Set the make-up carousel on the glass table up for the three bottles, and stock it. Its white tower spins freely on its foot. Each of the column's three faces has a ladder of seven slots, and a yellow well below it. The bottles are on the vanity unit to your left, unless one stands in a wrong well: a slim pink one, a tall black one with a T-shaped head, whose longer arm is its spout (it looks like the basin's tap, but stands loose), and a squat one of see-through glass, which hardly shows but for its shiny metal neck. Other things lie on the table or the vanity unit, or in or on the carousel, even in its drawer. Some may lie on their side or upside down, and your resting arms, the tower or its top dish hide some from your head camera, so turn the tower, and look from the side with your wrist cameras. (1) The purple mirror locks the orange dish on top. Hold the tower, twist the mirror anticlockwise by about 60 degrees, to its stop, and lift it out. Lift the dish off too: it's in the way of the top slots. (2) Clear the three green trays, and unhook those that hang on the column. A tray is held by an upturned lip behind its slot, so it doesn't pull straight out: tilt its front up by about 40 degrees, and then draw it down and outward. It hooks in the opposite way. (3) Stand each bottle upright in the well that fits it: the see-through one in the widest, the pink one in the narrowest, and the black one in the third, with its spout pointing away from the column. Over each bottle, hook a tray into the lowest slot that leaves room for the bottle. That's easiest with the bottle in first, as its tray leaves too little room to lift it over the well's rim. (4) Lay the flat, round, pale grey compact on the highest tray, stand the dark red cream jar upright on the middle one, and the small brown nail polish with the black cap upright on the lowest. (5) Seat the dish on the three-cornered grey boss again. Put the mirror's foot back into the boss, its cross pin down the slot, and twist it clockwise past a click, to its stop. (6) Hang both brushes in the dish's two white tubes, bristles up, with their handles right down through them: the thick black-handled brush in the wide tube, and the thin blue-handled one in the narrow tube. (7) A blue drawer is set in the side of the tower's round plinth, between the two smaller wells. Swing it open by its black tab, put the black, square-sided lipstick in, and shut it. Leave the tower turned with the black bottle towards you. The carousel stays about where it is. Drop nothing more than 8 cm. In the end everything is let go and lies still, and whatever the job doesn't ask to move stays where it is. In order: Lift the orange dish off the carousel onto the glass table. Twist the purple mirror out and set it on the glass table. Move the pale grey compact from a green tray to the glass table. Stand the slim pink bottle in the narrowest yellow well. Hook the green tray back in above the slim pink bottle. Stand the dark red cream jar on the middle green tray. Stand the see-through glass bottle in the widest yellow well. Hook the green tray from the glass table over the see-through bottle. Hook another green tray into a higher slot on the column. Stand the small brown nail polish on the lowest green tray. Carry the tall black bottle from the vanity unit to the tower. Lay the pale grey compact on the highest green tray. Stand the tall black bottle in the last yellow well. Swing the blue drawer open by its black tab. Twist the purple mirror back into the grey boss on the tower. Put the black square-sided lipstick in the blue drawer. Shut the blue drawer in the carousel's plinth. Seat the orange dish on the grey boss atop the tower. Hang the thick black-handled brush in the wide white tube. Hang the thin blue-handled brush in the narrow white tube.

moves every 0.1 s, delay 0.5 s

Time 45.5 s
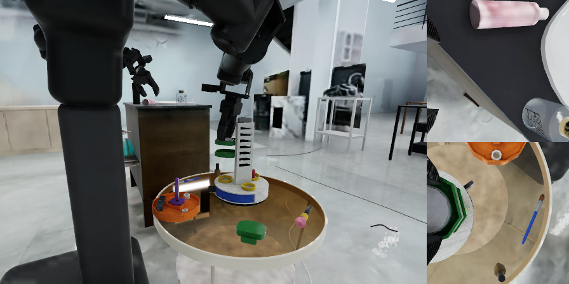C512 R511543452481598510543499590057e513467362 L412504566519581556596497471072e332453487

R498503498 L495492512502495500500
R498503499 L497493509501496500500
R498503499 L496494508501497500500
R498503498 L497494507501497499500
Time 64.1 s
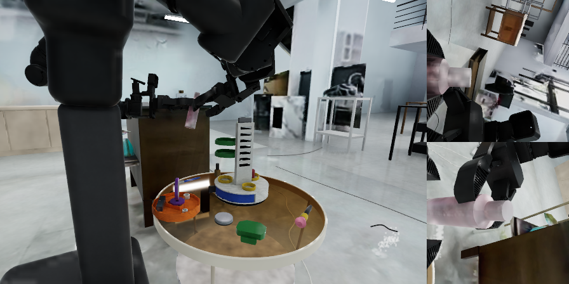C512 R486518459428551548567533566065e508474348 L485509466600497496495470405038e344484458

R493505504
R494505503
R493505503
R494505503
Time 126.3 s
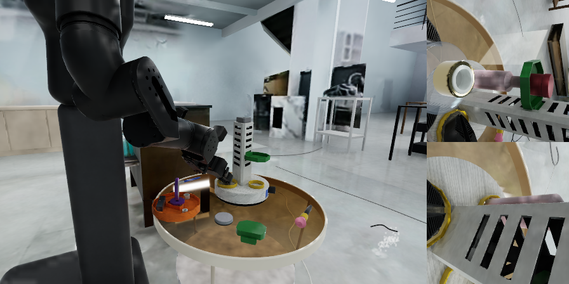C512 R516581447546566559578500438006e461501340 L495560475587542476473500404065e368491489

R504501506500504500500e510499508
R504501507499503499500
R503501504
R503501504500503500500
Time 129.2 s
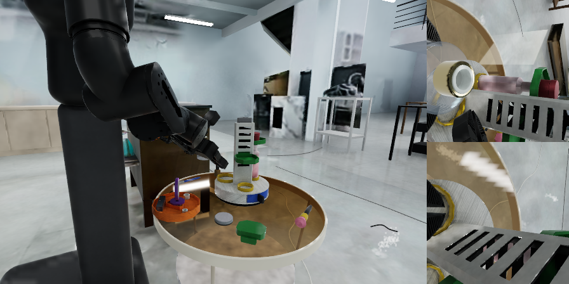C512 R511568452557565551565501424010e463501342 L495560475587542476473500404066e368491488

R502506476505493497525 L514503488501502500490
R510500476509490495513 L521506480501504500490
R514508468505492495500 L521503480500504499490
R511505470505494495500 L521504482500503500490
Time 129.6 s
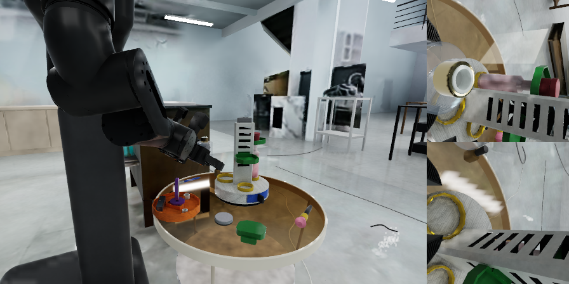C512 R504566446555554564573507432055e460499330 L496561475587542475473500404066e368492488

R511500470507494493500 L523506478500503500490
R510504468505495494500 L523504477
R505501471503499493500 L520504482500502500490
R501497474503501492500 L517505486
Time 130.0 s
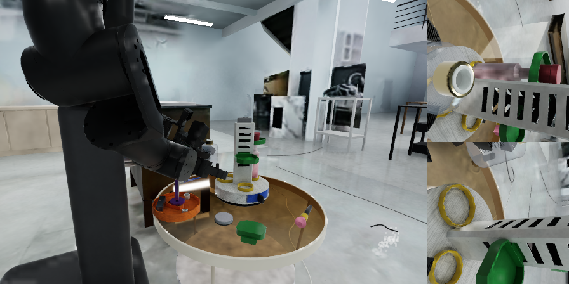C512 R505570433548543576582510443094e461494319 L502563467586542471468500405066e374495486

R498497476502502493500 L515503487
R500497481501502495500 L512503489501501500490
R500496487502501496500 L510502492
R501497491502501496500e492501500 L507501496
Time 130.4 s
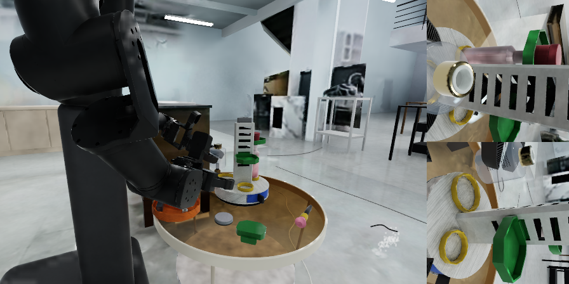C512 R508570422545533583587507451095e462492316 L510565459585542468465499406066e382499482

R502498496e494501501 L505504498
R501497500 L503507500
R502496501 L503507500
R502497501 L503506500
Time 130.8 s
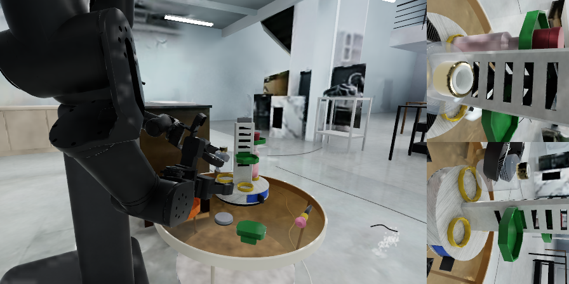C512 R507570414549527583586502449095e459492315 L515566453584543466463500407066e387501479

R502497501 L503503500
R502496501 L502503501
R502496502 L502504501
R501496502 L501503501
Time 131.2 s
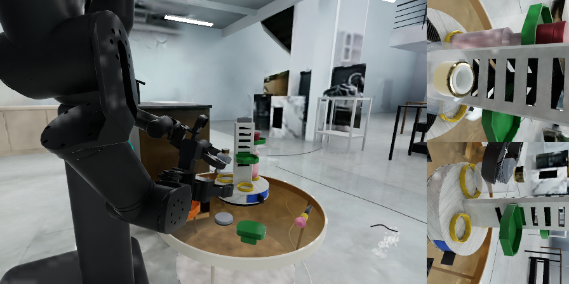C512 R507570412550526583586500448095e457492315 L517568452584543466463500407066e389501478

R501496502
R502496502
R502496502
R502496502
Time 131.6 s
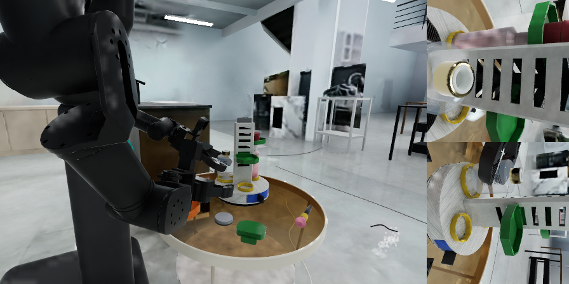C512 R507570411550526583586500448095e457492315 L517570452584543467463500407066e391502477

R502496502
R502496502
R501497501
R501498501
hold
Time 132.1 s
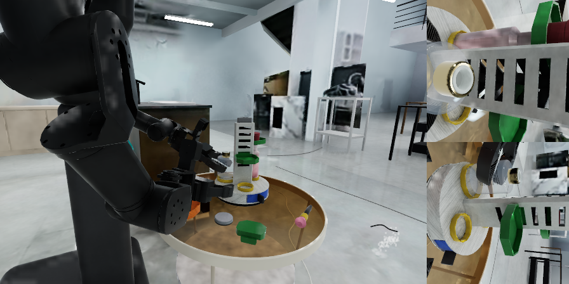C512 R507570411550526583586500448095e457492315 L517571452584543467463500407066e391502477

hold
hold
L501501500
L501502499
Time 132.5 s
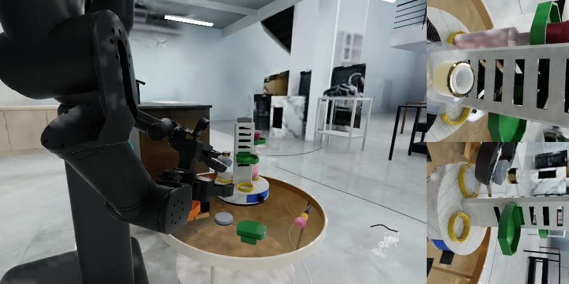C512 R507569412550525583586500448095e457492315 L518571452584543467463500407066e391502477

L502503499
L502504499499500501490
L501504499
L501504500
L500505500
L500504500
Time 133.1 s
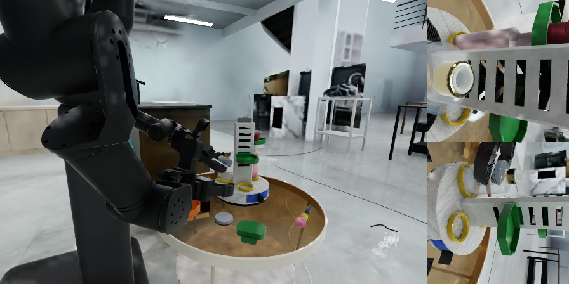C512 R507569412550525583586500448095e457492315 L518571452584543467463500407066e392502477

L499506499
L500508499
L500507499e506499504
L500505500e505499505
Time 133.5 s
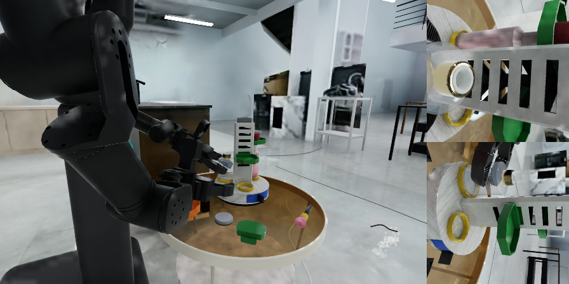C512 R507569412550525583586500448095e457492315 L518573452584543466463499407066e393502476

L500504501
L500503502
L500502501
L499502501
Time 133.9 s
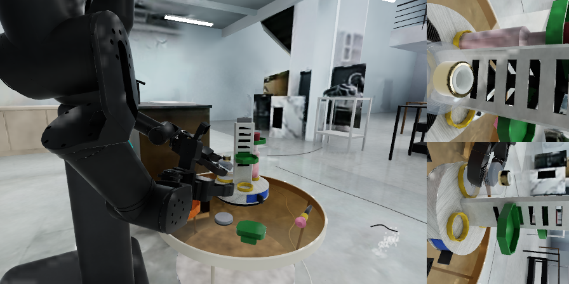C512 R507569412550525583586500448095e457492315 L518575452584543466463499407066e395502476

L499502501
L499502500
L499502500
L499502500
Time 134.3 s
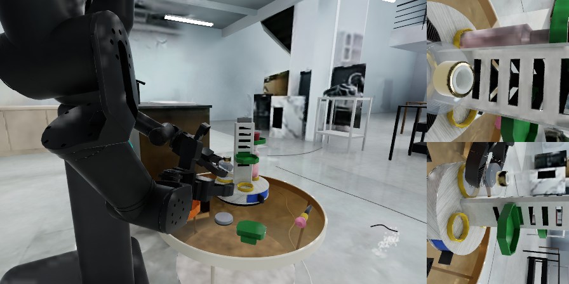C512 R507569412550525583586500448095e457492315 L518576452584543466463499407066e396502477

L499502501
L499502501
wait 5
R501500498499502503500 L499501500500500500522
R502501497498504505500 L499501500500500500522
R503501493497508510500 L497499501500500500518
R504502491496511514500 L494496502500500500508
R504500491496511515500 L483491507
R504500492496511515500 L474488512
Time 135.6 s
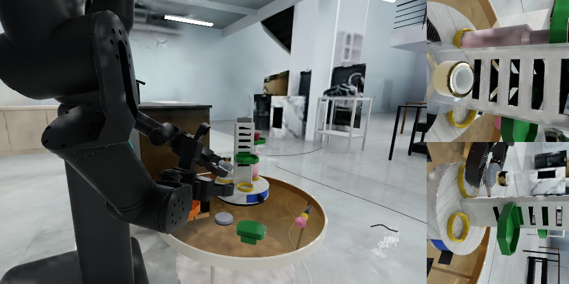C512 R507569412550525583586500448095e457492315 L518576452584543466463499407066e396502477

R504500492496511514500 L472480507499499503500
R504499492496511513500 L474474500497498507500
R502499495497507509500 L483476496497499505500
R502499495498506508500 L486475494497499506508
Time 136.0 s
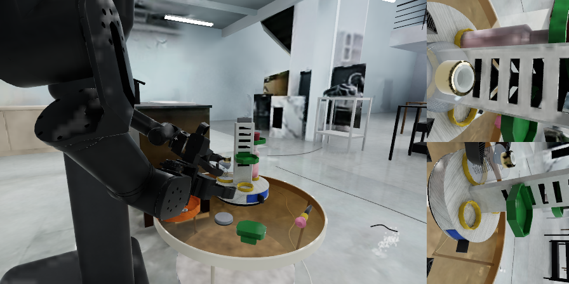C512 R510571409556538574577510437095e458488310 L517575452584543466463499407087e393501478

R503502492497508510500 L485472491495498510508
R504501493497507509500 L488468490495498509507
R503500495497507509500 L488468491496498509500
R504501493497509511500 L486468491495497510500
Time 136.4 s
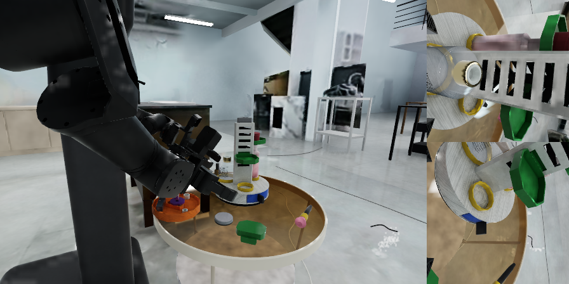C512 R512571405558553562563520425095e459485305 L507567455582547467465495406087e381498484

R505499495498508509500 L489469491496498508500
R506499494497508509500 L488470491496498509500
R505501493496509511500 L486468491495497510500
R506498495497507508500 L491470493496497507500
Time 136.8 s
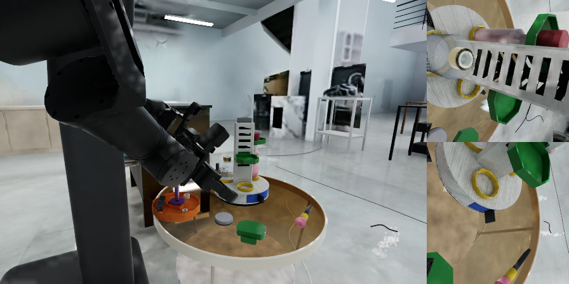C512 R513572403556563554552524418095e461483304 L501558451576556466470484406094e375495487

R506499494496508509500e501503503 L494478496498498505500
R504502491495510513500e502504505 L495483496498499505500
R506499493495511514500 L498488498
R507499493494511514500 L502494502
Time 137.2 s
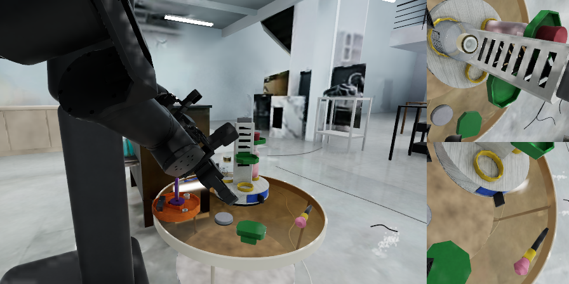C512 R514574400552574543537527411095e462483304 L495547448568565465477473407095e374494487

R507499494493511513500 L501499502
R506501492493511513500
R505502492493511513500
R506501491492511513500
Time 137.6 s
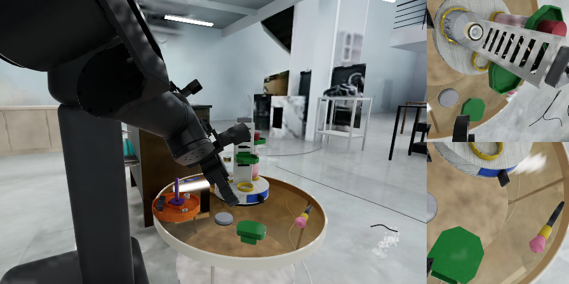C512 R516575396543585531520525405095e464484306 L492539445562569463482467407095e376497484

R506501492492511514500
R506502491492511514500
R512507492491512512500
R516511493491512511500
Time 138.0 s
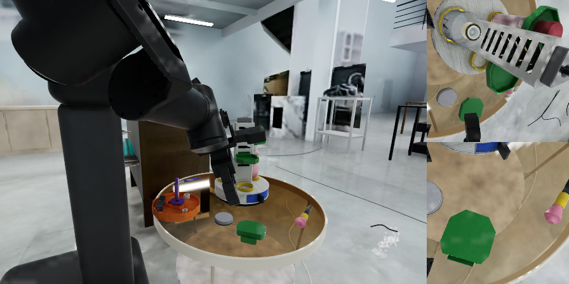C512 R517575393531593518502518402095e467486310 L492538445563569463482467407095e376497483

R511508496495508507500
R510507497496505504500
R508508497496504503500
R509508499497504503500
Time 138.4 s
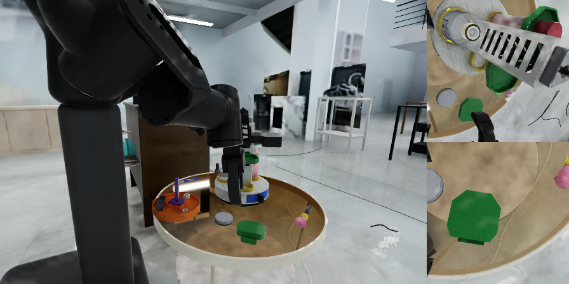C512 R519576389511599500481502402095e472490319 L492538445563569463482467407095e376497483

R506507498497503503500e513497508
R505506498498503502500e513496505
R506505497497502501500
R505505496497502502500
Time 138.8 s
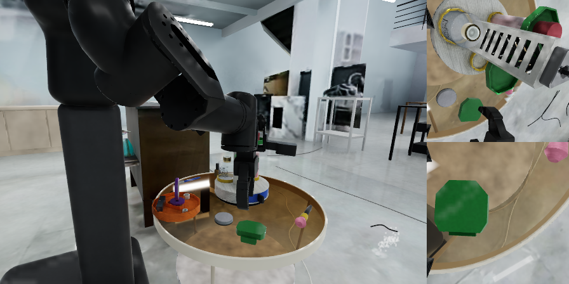C512 R524579387501600492470492405095e477492327 L492538445563569463482467407095e376497484

R505505499498502502500
R504504499498502502500
R501502499e507496501
R499501500e505496498
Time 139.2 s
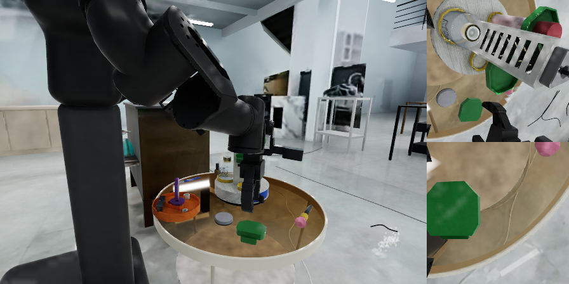C512 R527582387498599489466488407095e481492331 L492538445563569463482467407095e376497484

R500501498
hold
hold
hold
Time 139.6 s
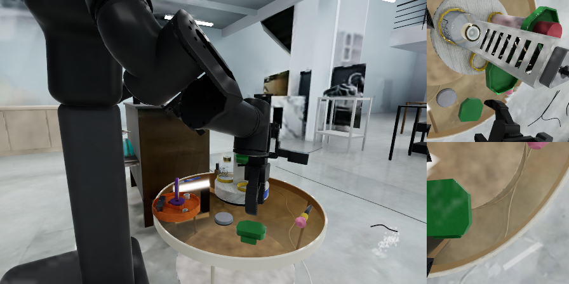C512 R529584386495599486463485408095e483492334 L492538445563569463482467407095e376497484

hold
R498504499500498500500
R498508499
R497515498500497500500
R498517499500497500500
R496516499
R498511500500498500500
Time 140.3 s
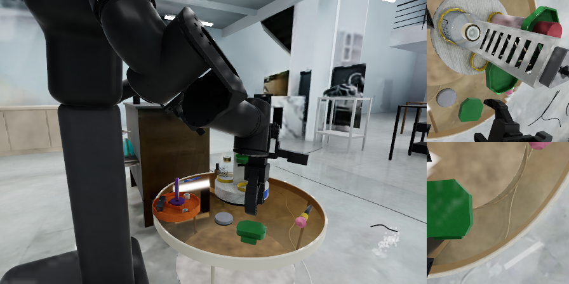C512 R529584387495599486463485408095e484491334 L492538445563569463482467407095e376497484

R498509500e505498502
R498508500e505498502
R500507497
R500507497
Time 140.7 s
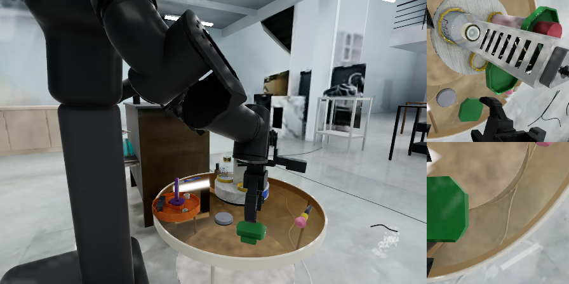C512 R528590386495599486467485407095e485492335 L492538445563569463482467407095e376497484

R500507499
R498506501
R498505500
R499502500500500501467
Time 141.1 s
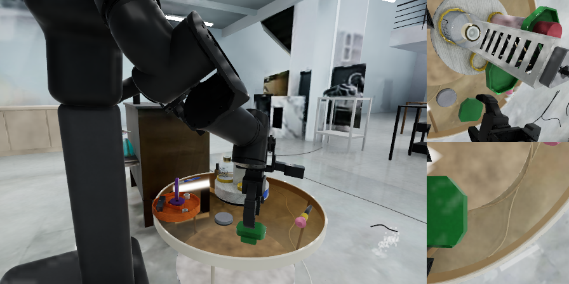C512 R528593386496599486468485406095e486491336 L492538445563569463482467407095e376497484

R499501501500500501467
R499500502500500500471
R498500502500500500486
R498500501500500500487
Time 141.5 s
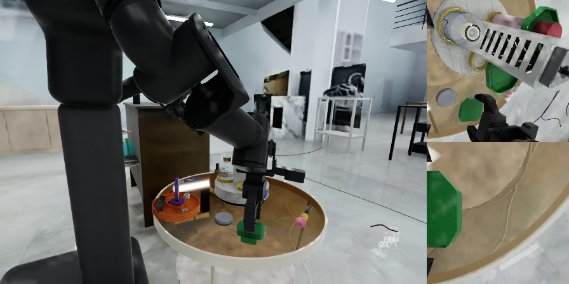C512 R528596385496599486468485407095e486491337 L492538445563569463482467407095e376497484

R498500501500500500487
R498500501
R498500501
R498501501
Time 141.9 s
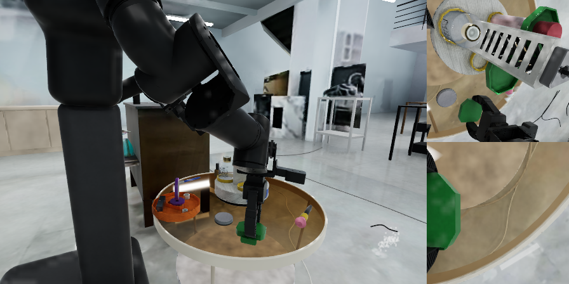C512 R528596385496599486468485407076e486491337 L492538445563569463482467407095e376497484

hold
hold
hold
hold
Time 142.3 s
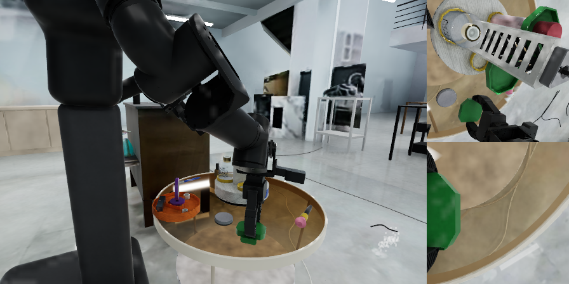C512 R528596385496599486467485407076e486492337 L492538445563569463482467407095e377497483

R499496500 L503500493498497501500
R499492500 L507500487496495502500
R500485501501500499490 L512501475492493504500
R502480500502500497490 L515503470491491506500
R501483501502500497490 L513501473492492504500
R499486504505499494490 L513501474492492504500e512506478
R498486506507499490490 L514504470491490506500e513505478
R497488504506499491490 L513503471492492505500
R496486507508499489490 L511498473490494506500
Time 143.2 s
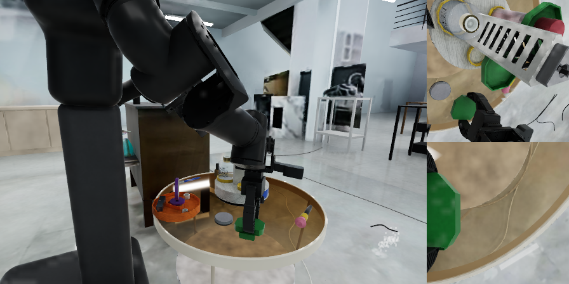C512 R527592386497599486468486406076e485491335 L496539439563569464491461408095e380501475

R497482508510500486490 L510495474488494509500
R493480508511499485490 L509491477488495513500e530502483
R493480509511499485490 L509487482489497515500e534501507
R494481508511499485490 L516488482492497516500
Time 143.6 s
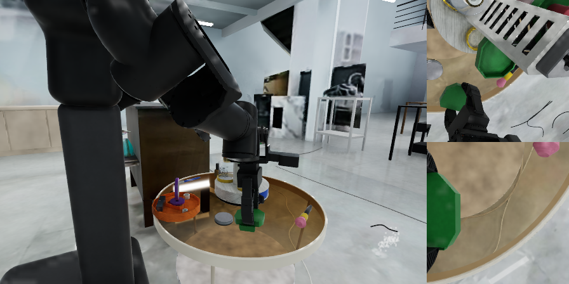C512 R527587387507600493468495406076e481490326 L501539429563569464505451413095e387504463

R493481509510499485490 L521489476494497517500
R495489504506499492490 L515492481496499509500e529496518
R494489505506499492490 L506498493e510498520
R498484506508499487490 L499503500
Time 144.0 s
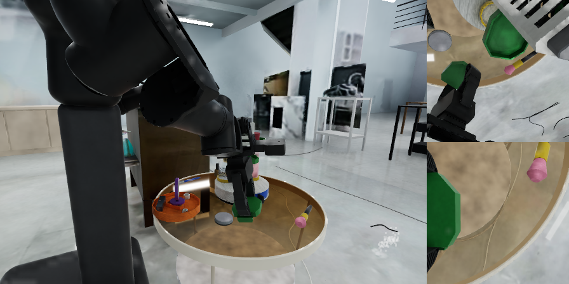C512 R526580391527596507469515406076e473489317 L505536418555572457520439423095e396505453

R492482508510499486490 L499500498
R491483507510499486490 Le502498517
R492483508511499485490 Le502497523
R491483509511499486490
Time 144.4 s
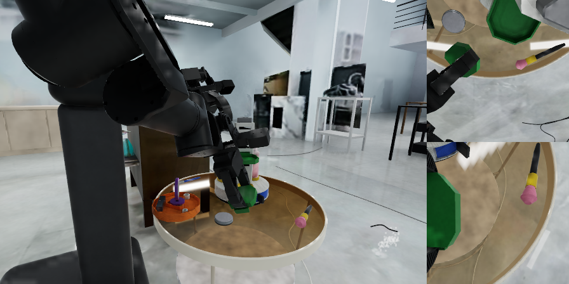C512 R525574394543588519475532409076e466487311 L511532412544576453533438429095e409504459

R491484507510500486490 L499499498
R493484507510500486490 Le503497516
R492485508510499486490 Le504495521
R493485507509499485490
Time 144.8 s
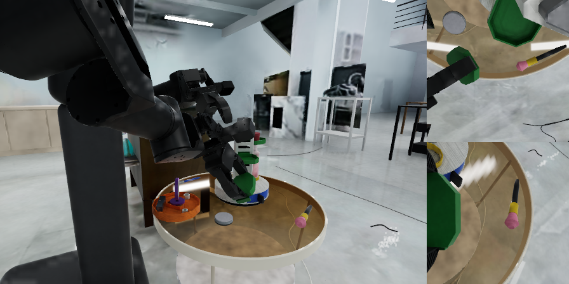C512 R524565397561573531485550415076e459486307 L511533412544577453533438429095e409503465

R493485507509500486490e475508513 L500500497
R494485507510500486490e476509515 Le504496512
R496484505510500485490 Le504495516
R496484505509500485490
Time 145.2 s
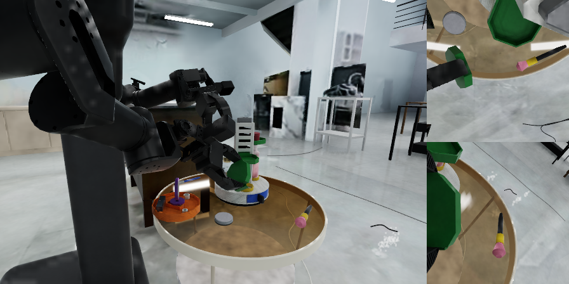C512 R522557401575551542499565424076e450488308 L511533412544577453533438429095e409502470

R495484507509500486490 L499499498
R495486507509500487490
R498491505506500491490 Le503496510
R499494503504500493490 Le504495513
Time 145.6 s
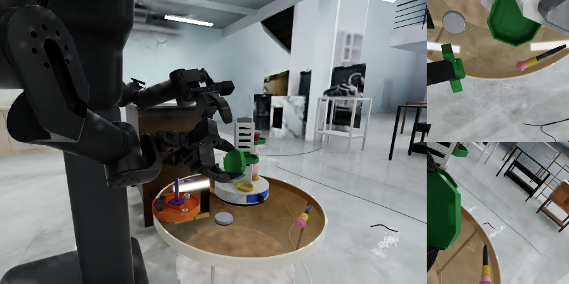C512 R519549405583527549515574435076e441491313 L511533412544577453533438429095e410501475

R500491503505500493490
R500493503504500494490
R500493503504500494490
R500494502503500495490
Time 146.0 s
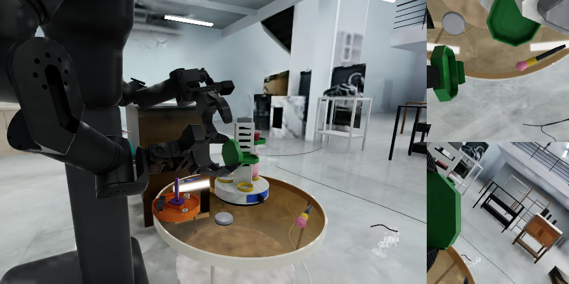C512 R517543408586503552530578445076e436495321 L511533412544577453533438429095e411501477

R500494503503500495490 Le503496508
R501496501502500497490 Le503496508
R502499500
R502500499
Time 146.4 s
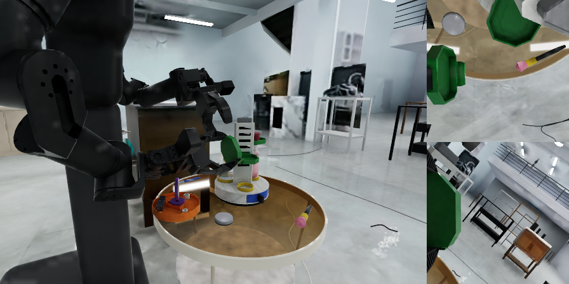C512 R516540409585492552538578450076e435497325 L511533412544577454533438429095e412499480

R502500499
R502500499
R502499500
R502499500
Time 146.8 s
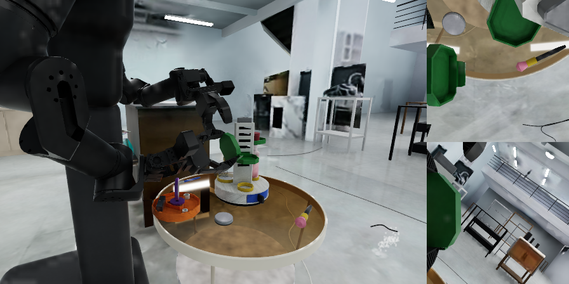C512 R516538410584486552542578453076e434498328 L511533412544577453533438429095e412499482

R502499499
R502499499
R502499499
R502499499
R502499499
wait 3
L502504498500500501500
L503507496
L506512492500500502500
L508514491
L508513491500500502500
L504509495e509496504
L504507496e508495507
